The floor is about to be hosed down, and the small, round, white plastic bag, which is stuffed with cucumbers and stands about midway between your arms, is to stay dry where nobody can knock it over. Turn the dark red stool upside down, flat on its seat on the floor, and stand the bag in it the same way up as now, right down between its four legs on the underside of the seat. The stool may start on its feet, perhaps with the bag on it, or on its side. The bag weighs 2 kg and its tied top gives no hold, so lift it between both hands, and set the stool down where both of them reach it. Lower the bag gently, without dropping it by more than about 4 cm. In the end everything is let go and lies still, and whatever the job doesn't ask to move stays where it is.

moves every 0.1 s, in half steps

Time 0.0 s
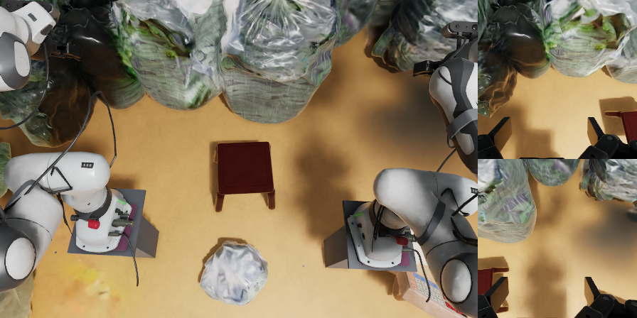C566 R642692408503588548600501493088e617645259 L376690420503588548600499496088e386646269

R473538510493508507488
R448576521488516516488
R424608532483522520490
R414624540481524523500
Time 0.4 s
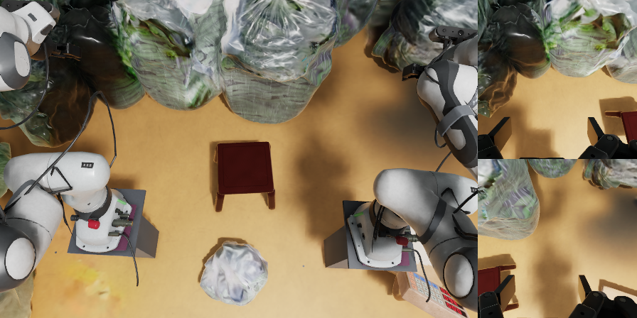C566 R635702409499590543599507487076e617641263 L376690420503588548600499496088e386646269

R413628544479526525500
R413626544477528525500
R415626543477530527500
R415626543477530527500
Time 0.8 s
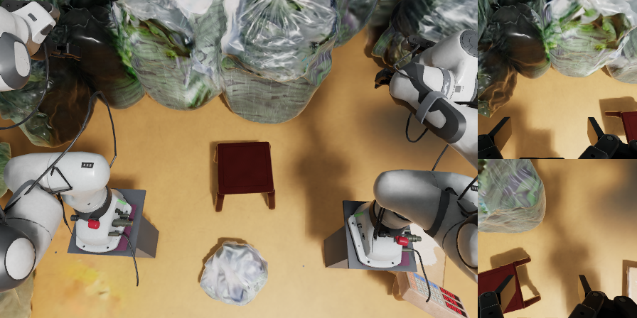C566 R622721414492594533595517473076e620630277 L376690420503588548600499496088e386646269

R417630543477530527500
R417632541475530527500
R419636541475532527500
R419634543473532528500
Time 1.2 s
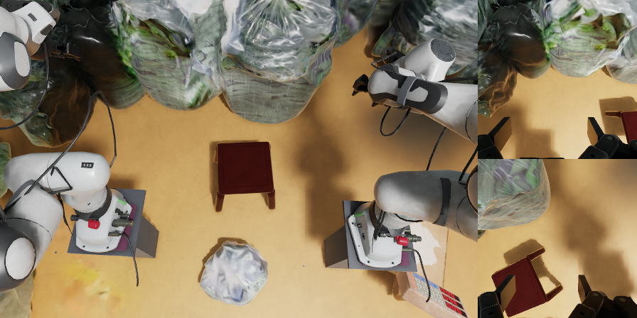C566 R610740418483595524587526458076e623621299 L376690420503588548600499496088e386646269

R421636545473532528500
R425638546473532528500
R431642545473532526500
R435644545473530526500
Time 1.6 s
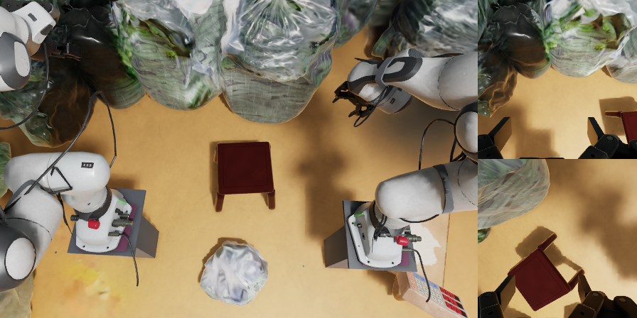C566 R597759420471594515574532440076e621618327 L376690420503588548600499496088e386646269

R438648547475528525500
R440650548475528525500
R440652548475528527500
R433652545476528529500
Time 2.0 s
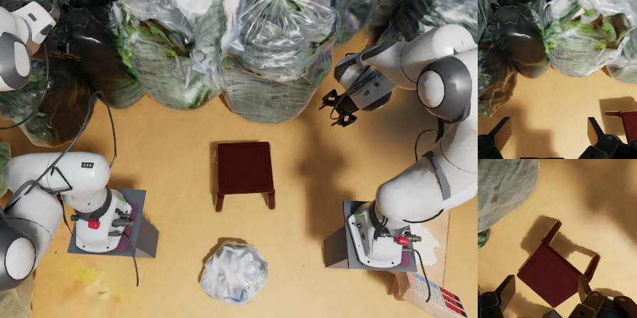C566 R588780423460591508559532425076e614626353 L376690420503588548600499496088e386646269

R427650544476528531500
R425650544476528531500
R427648544476528531500
R427648544478530533500
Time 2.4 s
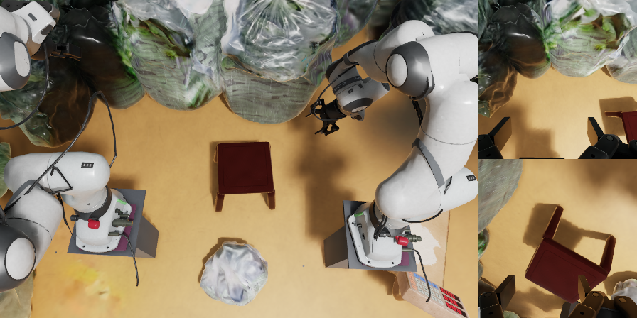C566 R578801426449586502543527414076e610641375 L376690420503588548600499496088e386646269

R429650542480530533500
R431652539482528531500
R432652537482526529500
R434652537484526528500
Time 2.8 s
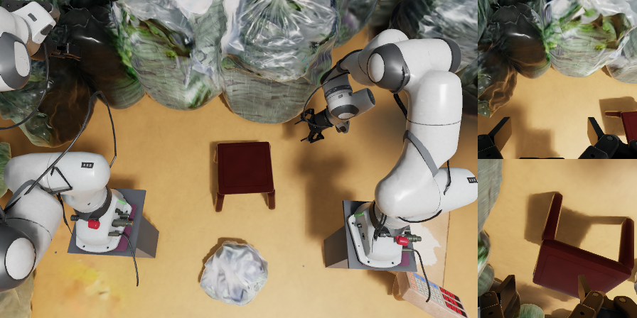C566 R569822428438578500527522406076e610661390 L376690420503588548600499496088e386646269

R434654535485524526500
R438654534485524524500
R440656532487524524500
R442656532487524522500
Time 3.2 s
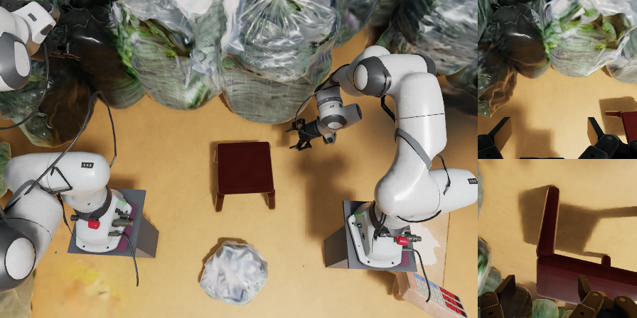C566 R560844430430572500517517403076e610684399 L376690420503588548600499496088e386646269

R443656530486524520500
R445658529488522518500
R459614528492518515500
R473570526495514511500
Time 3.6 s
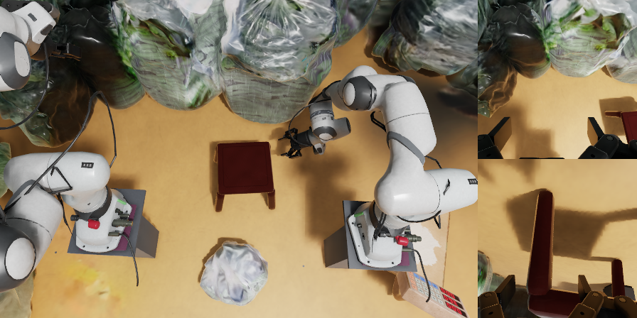C566 R554864430426567502509513401076e610706400 L376690420503588548600499496088e386646269

R483530526497510506500
R490504528499508506500
R491492525499506504500
R492492517499506504500
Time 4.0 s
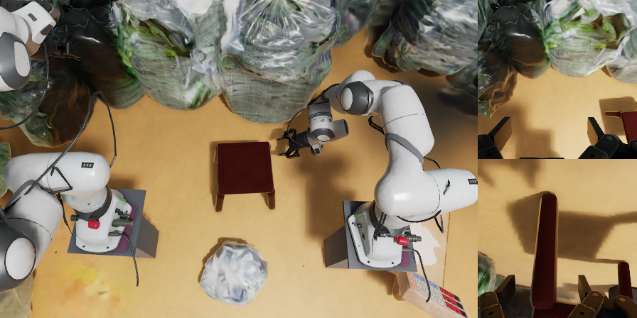C566 R553867433425566504507513401076e610711400 L376690420503588548600499496088e386646269

R495494507497504504500
hold
hold
R502502498
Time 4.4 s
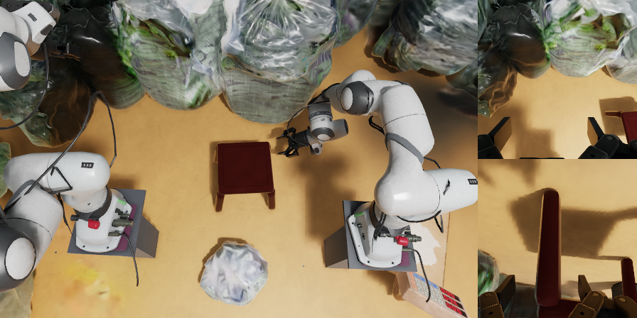C566 R552866434424565504505512401076e610711400 L376690420503588548600499496088e386646269

R501502496
R501502496
hold
hold
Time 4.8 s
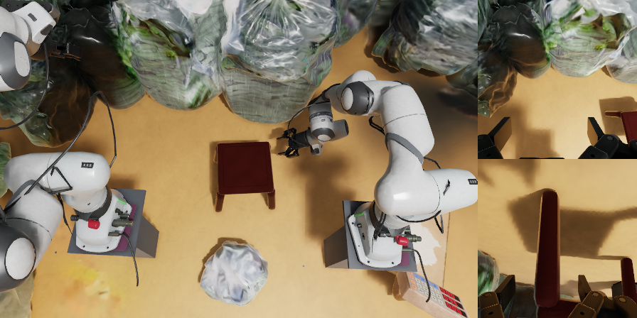C566 R552866433424565504504511401076e610711399 L376690420503588548600499496088e386646269

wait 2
R478520505
R457540510502500498500
R439558510
R429574509
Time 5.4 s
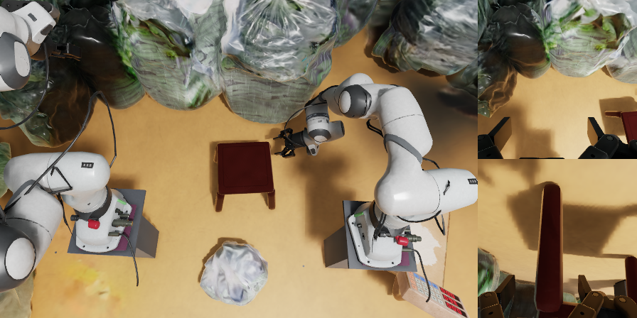C566 R547869434422563504504512401076e609715398 L376690420503588548600499496088e386646269

R438574506499500494500
R453566508501500492500
R469554510501500492500
R481542513501502492500
